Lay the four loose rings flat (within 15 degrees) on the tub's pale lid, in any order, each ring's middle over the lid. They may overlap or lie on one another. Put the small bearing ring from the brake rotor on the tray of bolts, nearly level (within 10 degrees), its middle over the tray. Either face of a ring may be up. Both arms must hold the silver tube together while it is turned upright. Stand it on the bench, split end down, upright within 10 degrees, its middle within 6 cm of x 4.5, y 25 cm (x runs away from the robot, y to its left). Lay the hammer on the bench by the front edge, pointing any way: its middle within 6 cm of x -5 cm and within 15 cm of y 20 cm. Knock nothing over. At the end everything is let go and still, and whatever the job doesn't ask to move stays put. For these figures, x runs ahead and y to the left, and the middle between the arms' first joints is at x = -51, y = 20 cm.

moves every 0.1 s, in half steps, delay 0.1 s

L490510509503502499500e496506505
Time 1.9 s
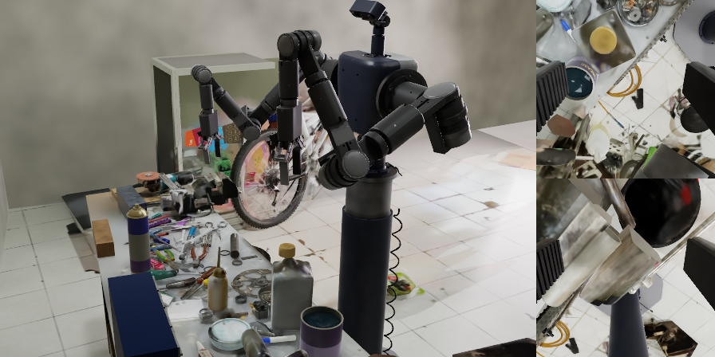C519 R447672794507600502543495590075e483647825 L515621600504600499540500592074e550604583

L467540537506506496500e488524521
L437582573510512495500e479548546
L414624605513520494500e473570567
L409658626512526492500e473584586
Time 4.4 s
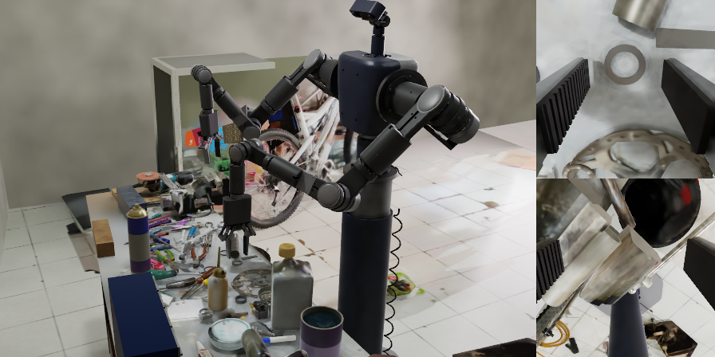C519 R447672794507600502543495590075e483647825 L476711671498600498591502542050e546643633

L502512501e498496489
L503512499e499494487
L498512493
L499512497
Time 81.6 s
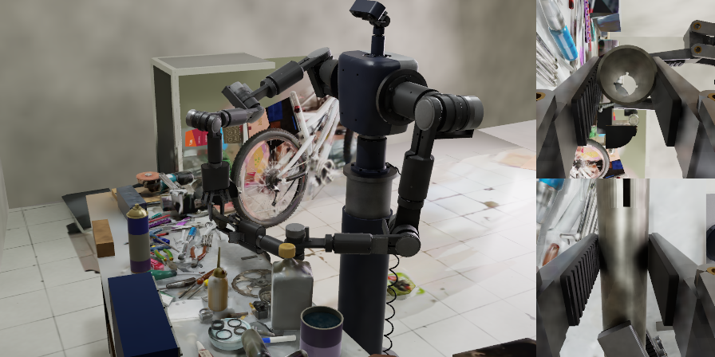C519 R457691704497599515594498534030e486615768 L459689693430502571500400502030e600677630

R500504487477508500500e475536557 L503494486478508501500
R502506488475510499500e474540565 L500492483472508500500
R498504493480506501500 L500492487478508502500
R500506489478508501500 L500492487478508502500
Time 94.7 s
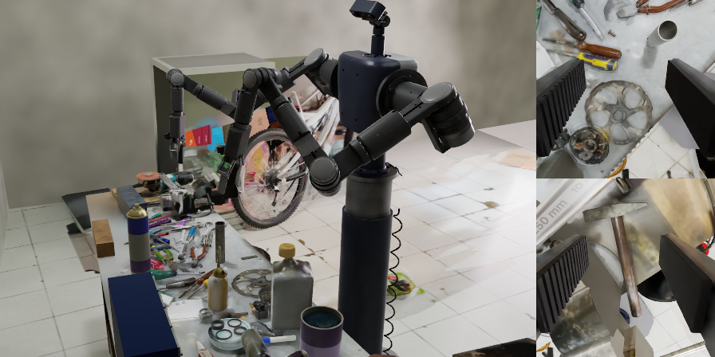C519 R411681799496600493515508599048e477635837 L469647654477597507538503592055e537618612

R525652486485474505500e573582533
R527602495490486503500e553552524
R517546500497494501500e526524512
R509514503
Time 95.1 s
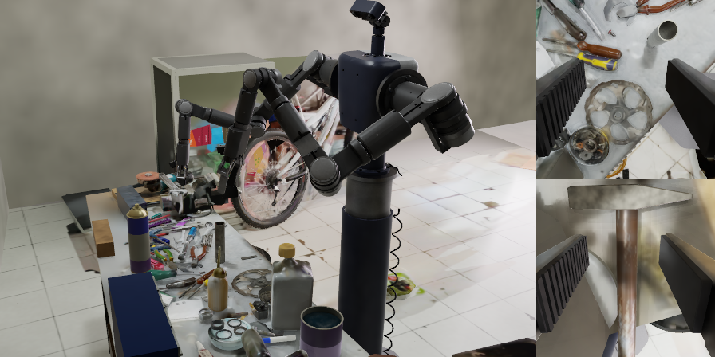C519 R414706796494598483499517598048e488649843 L469647654477597507538503592055e537618612

R500500500
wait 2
R499512497
R495522496498498499500
R497526497499496497492
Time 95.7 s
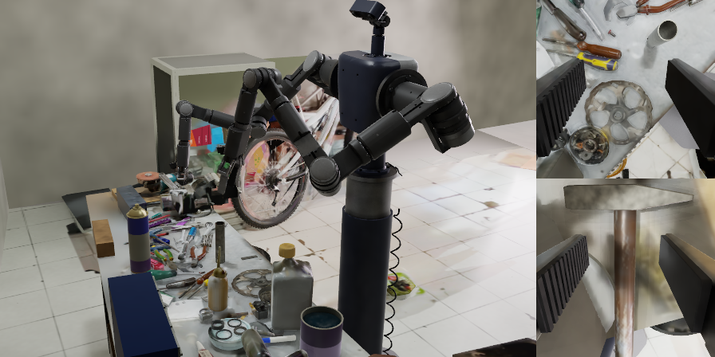C519 R413708796493598482498517598048e489650843 L469647654477597507538503592055e537618612

R498526495501498498492
R500520496500500500495
R501518498
R500518500
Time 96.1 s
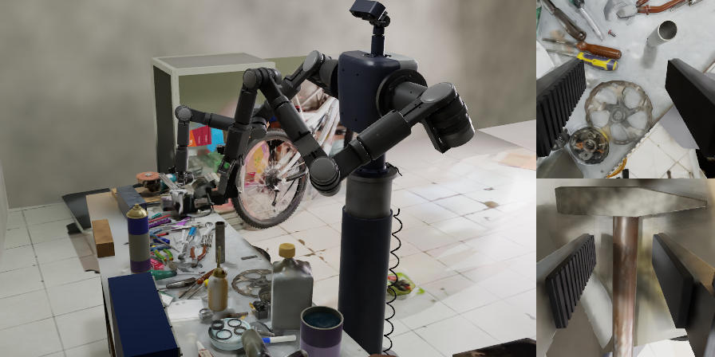C519 R412712795493598482497518598038e489651842 L469647654477597507538503592055e537618612

R503520499
R503512499500500500491
R502504501500500500491
R500500500500500500481
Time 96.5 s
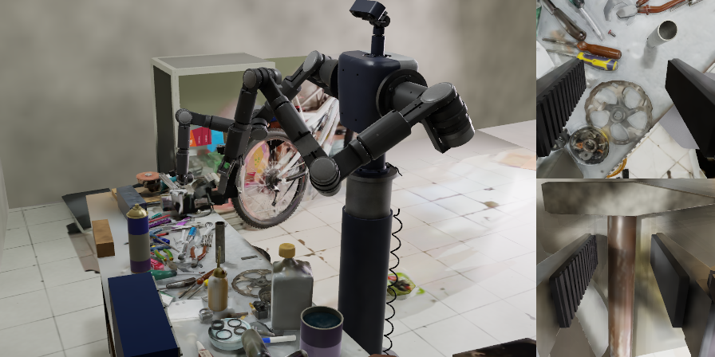C519 R413715795493598482497518598032e490652842 L469647654477597507538503592055e537618612

R500500500501500498482
R500500500500500500484
R500500500500498500486
R500502500500500500491
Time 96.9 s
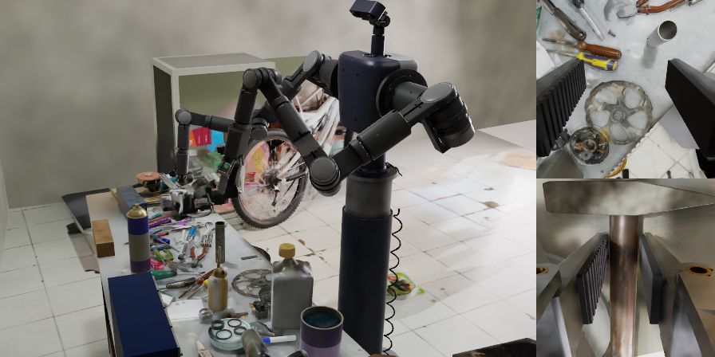C519 R413715795494598482497518598021e490651841 L469647654477597507538503592055e537618612

R499498497500500500491
R502494511500500500491
R501490522
R500492523
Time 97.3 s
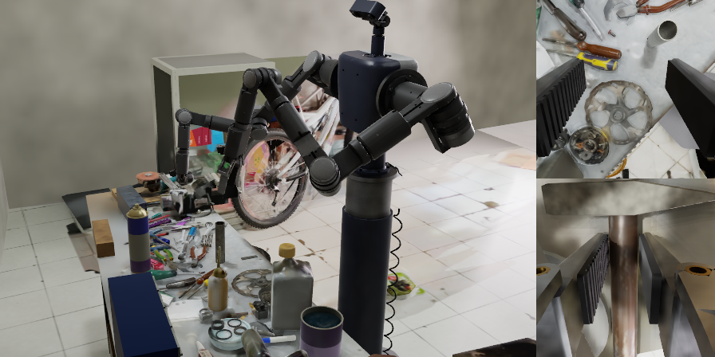C519 R414715797494598482496517598020e490651843 L469647654477597507538503592055e537618612

R500492523
R501492526
R500494530
R500494530
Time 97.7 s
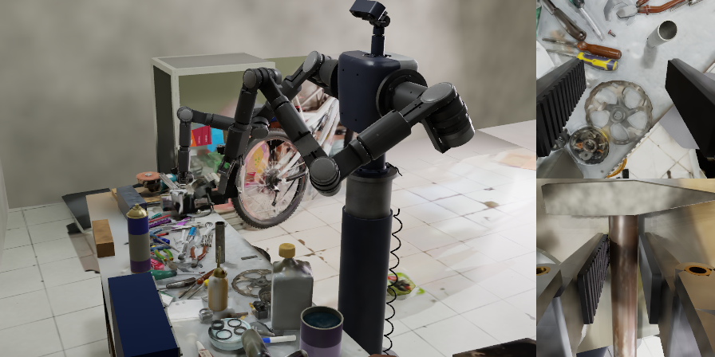C519 R414714802494598483497517598020e491651846 L469647654477597507538503592055e537618612

R501494522
R501486526
R502476535
R500446530
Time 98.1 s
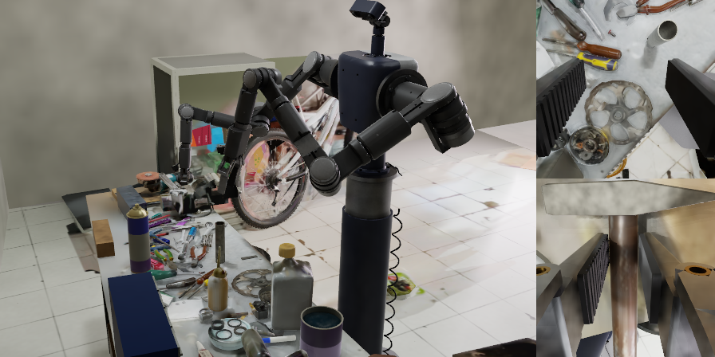C519 R414711808494598482497517598020e491649850 L469647654477597507538503592055e537618612

R499422519
R493400506
R493390502
R492386499
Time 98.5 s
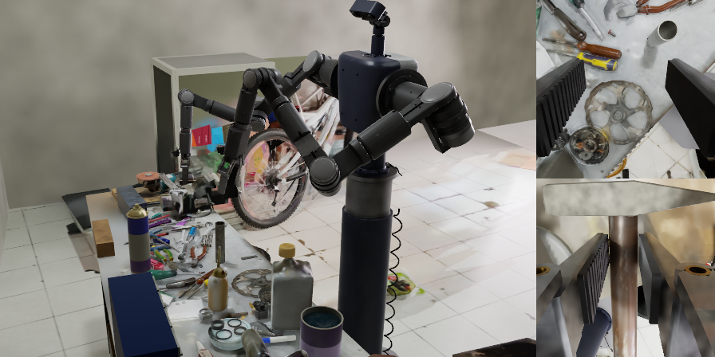C519 R415695810495598483497517598020e488645852 L469647654477597507538503592055e537618612

R492384499
R518406475499510502490
R542432449499520502490
R558440436499520502490
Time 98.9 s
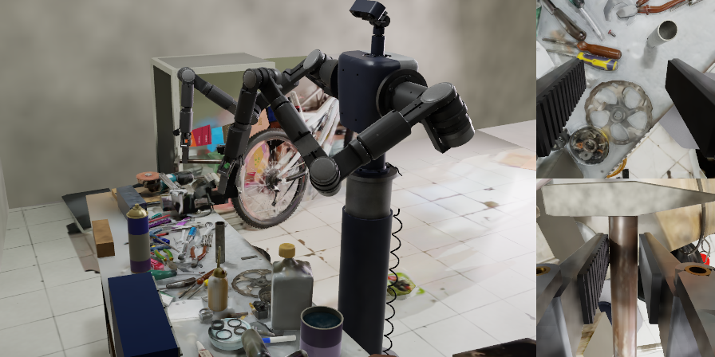C519 R420674806494598484505517598020e481638849 L469647654477597507538503592055e537618612

R564438432497522501490
R562436429497520501490
R562438431499520502490
R561438429499520502490
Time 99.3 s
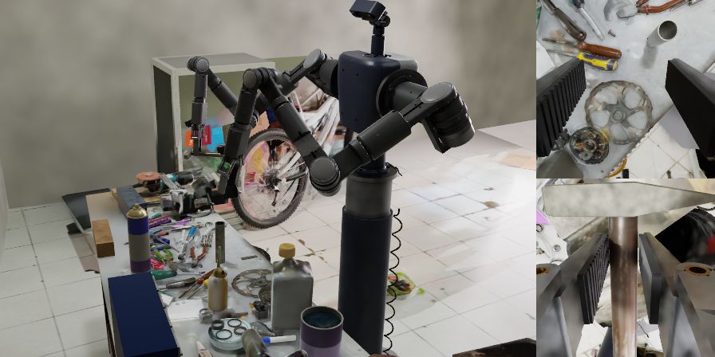C519 R434661793491599485522516596020e479639838 L469647654477597507538503592055e537618612

R563436427497520501490
R557440433497520503490e478470451
R550446440497520503490e465434525
R525472473502510501490
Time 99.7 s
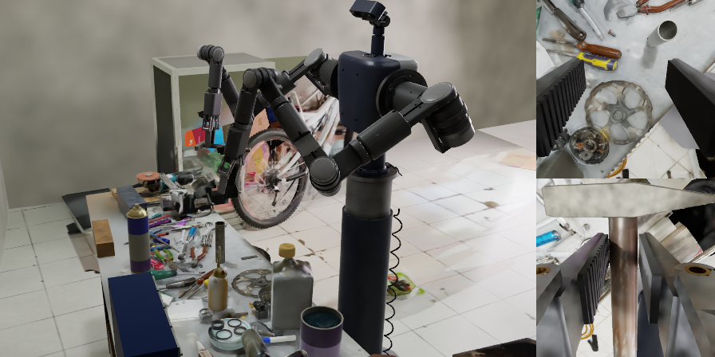C519 R446650780489598484537518591020e476636828 L469647654477597507538503592055e537618612

R500490506
R499498504
hold
hold
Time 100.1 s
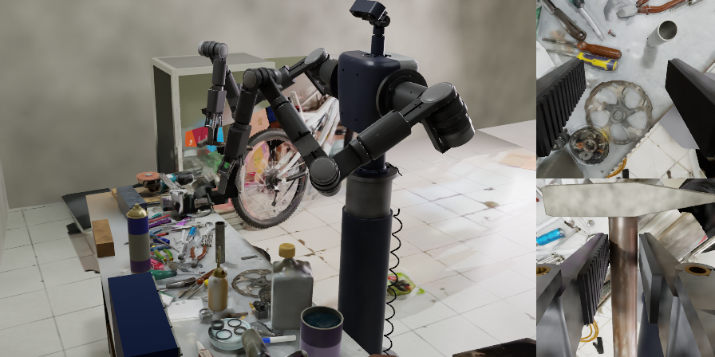C519 R448648779488598486539517590020e473631832 L469647654477597507538503592055e537618612

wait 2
R499506491500502500490e502504494
R500524466498510495490e506514479
R505550434497518490490e513528458
R512576404499526487490e521540437
R522598382499532485490e532548420
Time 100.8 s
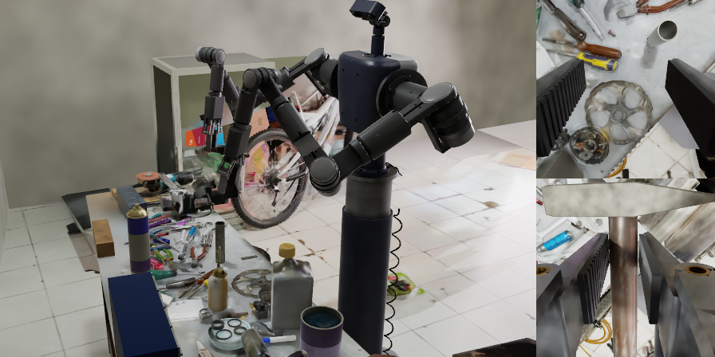C519 R447657767491599486553516583020e476635825 L469647654477597507538503592055e537618612

R536614368500534487490e542554409
R552622359504534489490e551554402
R566626356507532492490e560548396
R576620358507530498490e566542396
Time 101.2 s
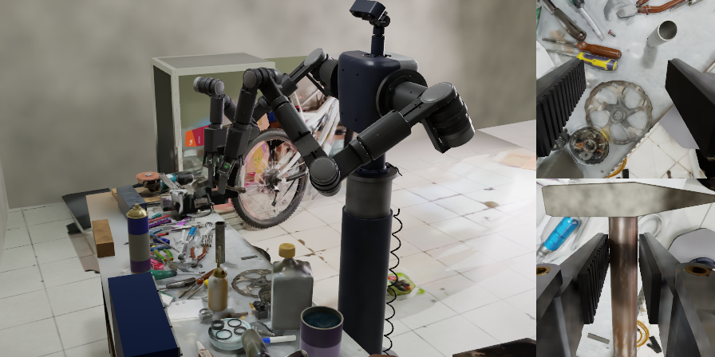C519 R454683739494599492576510564020e485645807 L469647654477597507538503592055e537618612

R580608370506526502490e569536406
R584594377504522506490e571528413
R579576395503518510490e564520424
R569556412500512511490e557514438
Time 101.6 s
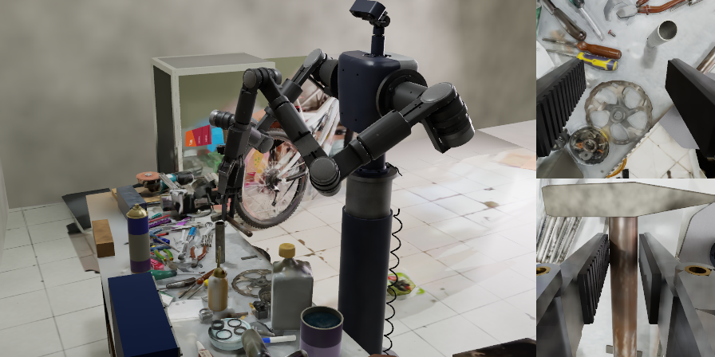C519 R467701717488599497586512549020e496651791 L469647654477597507538503592055e537618612

R557536433500508506490e543508454
R535518457499504504490e526502471
R515506482e510502489
R506502496
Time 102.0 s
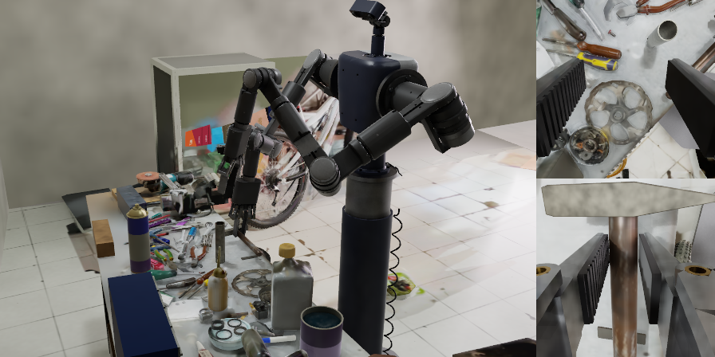C519 R476708705483598497588517544020e504652782 L469647654477597507538503592055e537618612

hold
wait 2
R500504500
R500510500
R500514500
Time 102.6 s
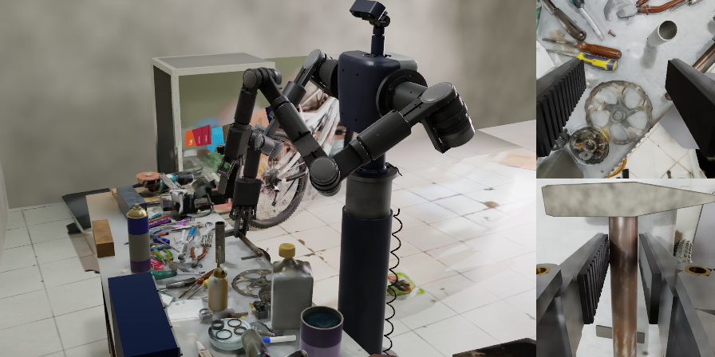C519 R476709705483598497588517544020e505653782 L469647654477597507538503592055e537618612

R500518500
R501520503
R501518503e488496508
R499518502e486494510
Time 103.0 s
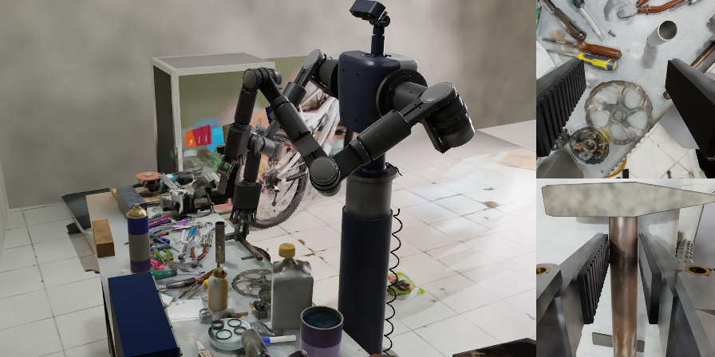C519 R477713705483599496588517544020e505654783 L469647654477597507538503592055e537618612

R495518502
R499512502
R502506501
R499504502
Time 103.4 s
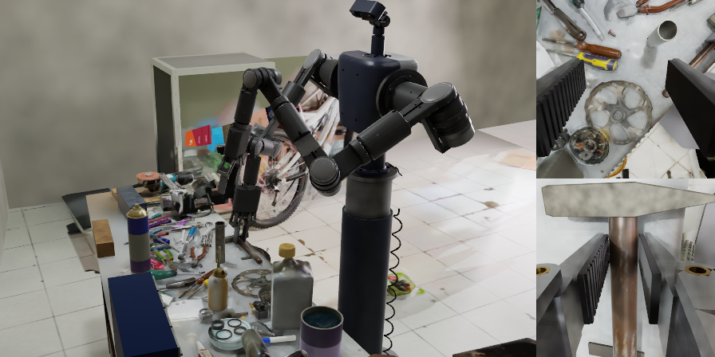C519 R475714705482598496588517544020e504653784 L469647654477597507538503592055e537618612

R499504502
R500504500e488492504
R500504500e488492504
R500500500
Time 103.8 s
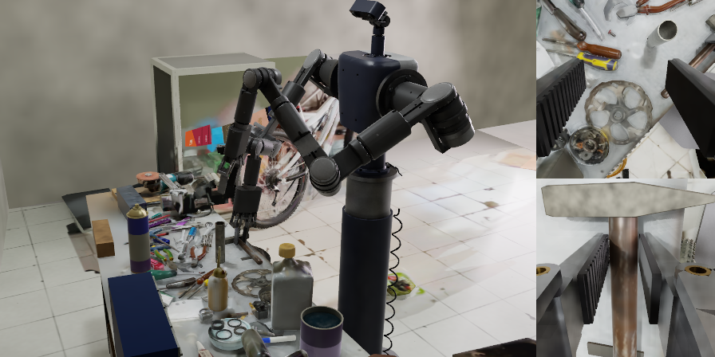C519 R476715704483598496588517543020e503653785 L469647654477597507538503592055e537618612

R500500500
hold
hold
R499502502500500500521
R499502502500500500521
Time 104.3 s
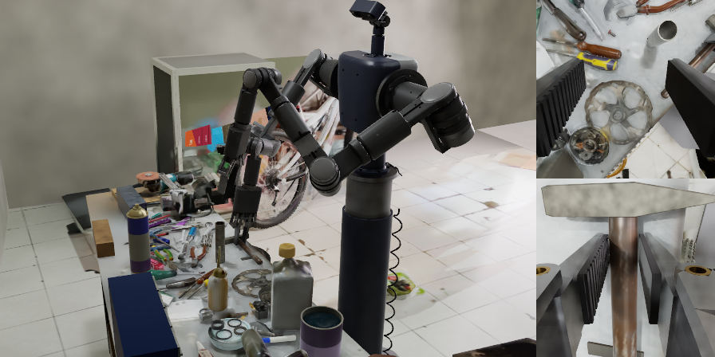C519 R476715704483598496588517544022e502652785 L469647654477597507538503592055e537618612

R500500500500500500517
hold
hold
hold
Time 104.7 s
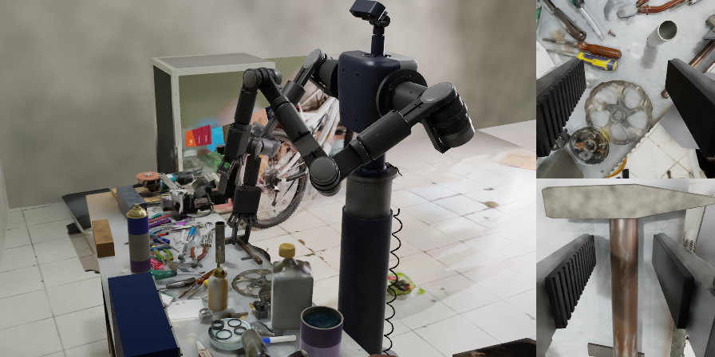C519 R476715704483598496588517544039e502652784 L469647654477597507538503592055e537618612

hold
R500480500
R500460500
R498432499
R497412501
R494398511497500501518
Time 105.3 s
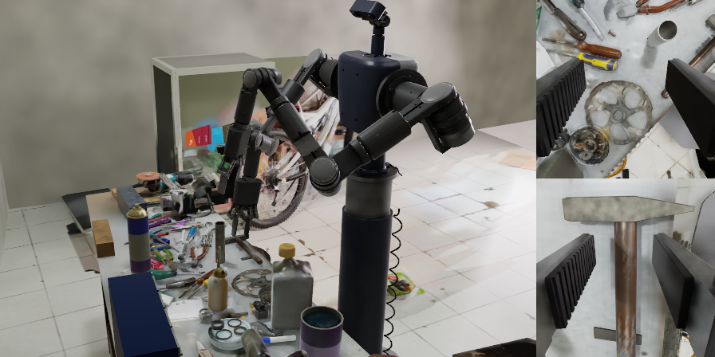C519 R476703706483599497588516544039e499648783 L469647654477597507538503592055e537618612

R495394519497500501518
R491402531499500502531e457460506
R489408536499500502521e455458511
R483430534499500502514
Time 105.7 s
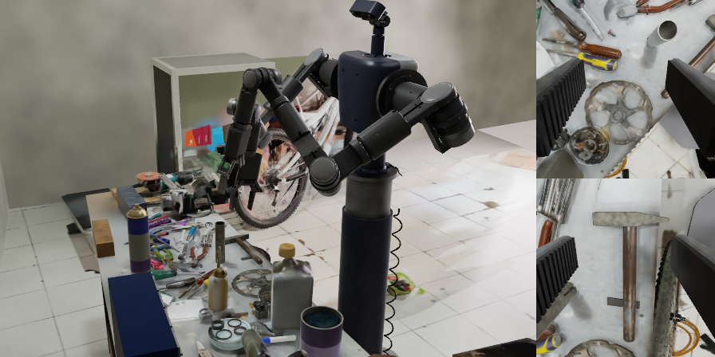C519 R476685711484599497588516544066e493643782 L469647654477597507538503592055e537618612

R488448526
R493474512
R496492500
hold
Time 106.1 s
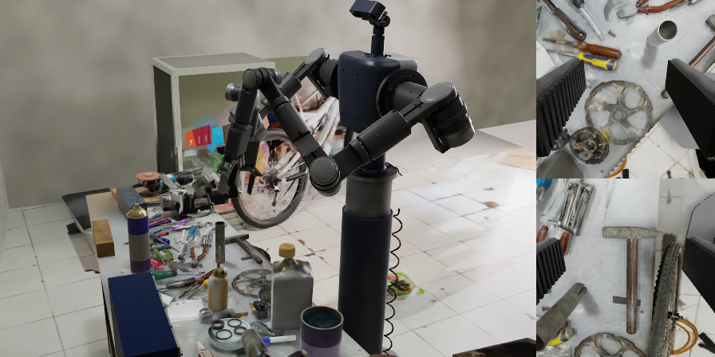C519 R475676715483598496588517544073e489639784 L469647654477597507538503592055e537618612

hold
hold
hold
hold
